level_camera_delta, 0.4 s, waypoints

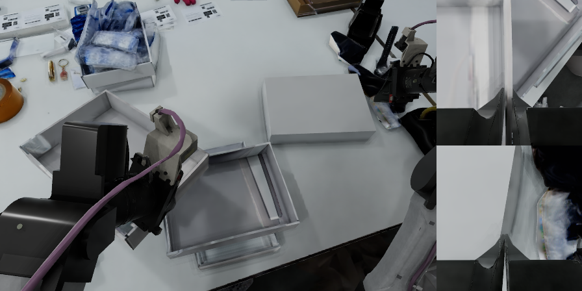R 444 613 492, -27 76 59, 96 18 20, 0. L -84 470 148, 42 78 47, 80 -8 -59, 6. Camera 703, 0 88 48, 100 0 0

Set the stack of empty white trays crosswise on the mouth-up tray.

R500500500500500500500 L597482434506542494494
